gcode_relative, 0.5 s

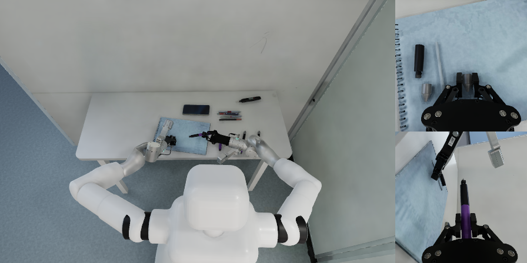R 514 17 106, 31 95 -6, 14 2 99, 14. L 542 196 23, 72 -26 -65, -35 -94 0, 14. Camera -152 49 1179, 54 0 -84, 2 -100 1

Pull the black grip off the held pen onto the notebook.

T1 G91 G1 X0.0 Y0.0 Z0.0 A0.0 B0.0 C0.0 S0.0
T2 G91 G1 X-12.9 Y-9.6 Z52.2 A-0.6 B-0.5 C-18.8 S23.4
